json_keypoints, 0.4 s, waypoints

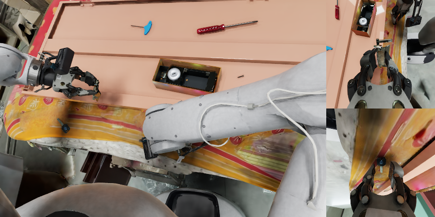R 298 -51 29, 14 0 -99, 94 30 13, 39. L 403 218 197, 0 -77 -64, -100 0 0, 22. Camera 148 -198 732, 32 31 -90, 11 -95 -29
{"right": {"points": [281.4, -51.1, 147.4, 270.4, -60.4, 24.6, 326.3, -42.3, 32.6]}, "left": {"points": [403.4, 309.5, 274.1, 382.4, 217.5, 197.0, 424.0, 217.5, 196.9]}}

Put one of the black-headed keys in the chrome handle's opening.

{"right": {"points": [281.2, -49.7, 134.9, 272.9, -58.9, 12.6, 323.5, -42.9, 19.7]}, "left": {"points": [403.5, 309.4, 274.2, 393.3, 217.5, 197.0, 413.3, 217.5, 197.0]}}
